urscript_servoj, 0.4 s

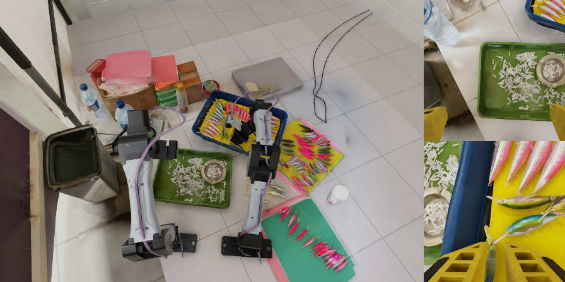R joints -3 140 128 -86 -37 -80, 450 -75 96, -8 60 -80, 96 -18 -23, 16. L joints 14 76 97 -84 5 12, 267 199 308, 45 2 -89, 1 -100 -1, 94. Camera -84 -6 994, 50 2 -87, 6 -100 1
servoj([-0.0516, 2.4424, 2.2324, -1.4986, -0.6406, -1.4039]) # right
rq_move(211) # right
servoj([0.2402, 1.3299, 1.6924, -1.4695, 0.0938, 0.2084]) # left
rq_move(0) # left

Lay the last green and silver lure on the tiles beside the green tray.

servoj([-0.0516, 2.4490, 2.2334, -1.5030, -0.6491, -1.4102]) # right
rq_move(213) # right
